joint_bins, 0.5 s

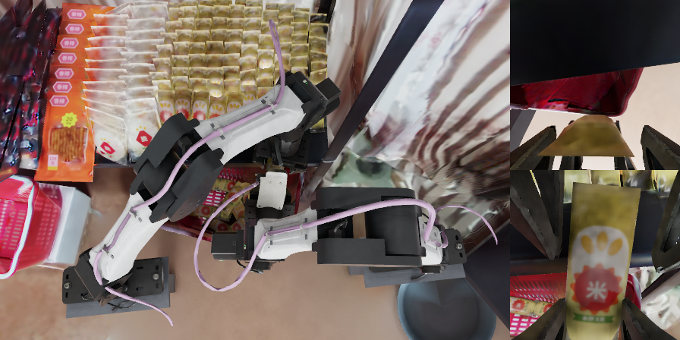R joints 83 122 58 -35 57 98, 174 -33 3, 83 -18 -53, -19 -98 4, 35. L joints -57 138 113 -77 7 -40, 208 -48 33, -21 11 -97, -28 -96 -5, 58. Camera -25 25 840, 27 -3 -96, -10 -100 0

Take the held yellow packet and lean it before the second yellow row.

128 128 128 128 128 128 93 128 128 127 129 128 127 136
